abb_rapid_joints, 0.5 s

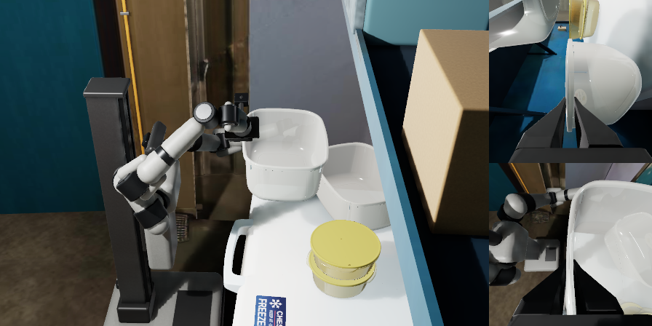R joints -126 65 -61 -89 56 42 -99, 340 -105 325, 6 65 -76, 100 -2 7, 11. L joints -37 41 -5 -97 -11 -44 -35, 610 110 145, 48 -88 0, 0 0 -100, 13. Torso joints 280. Base. Camera 374 -1622 1264, -2 83 -56, 100 2 0
T_ROB_R: MoveAbsJ [-125.5,64.6,-61.1,-88.6,56.4,41.7,-99.4], vmax, fine, tool0;
T_ROB_R: g_MoveTo 10.8;
T_ROB_L: MoveAbsJ [-37.1,41.1,-5.5,-96.6,-10.9,-43.9,-34.5], vmax, fine, tool0;
T_ROB_L: g_MoveTo 13.1;
Set_torso [280.0];
Set_base [0.0,0.0,0.0];

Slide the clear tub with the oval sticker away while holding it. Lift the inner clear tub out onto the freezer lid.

T_ROB_R: MoveAbsJ [-128.2,68.6,-64.4,-91.6,57.6,42.1,-98.7], vmax, fine, tool0;
T_ROB_R: g_MoveTo 0.0;
T_ROB_L: MoveAbsJ [-44.3,30.4,-6.4,-81.8,-19.2,-47.2,-35.1], vmax, fine, tool0;
T_ROB_L: g_MoveTo 0.0;
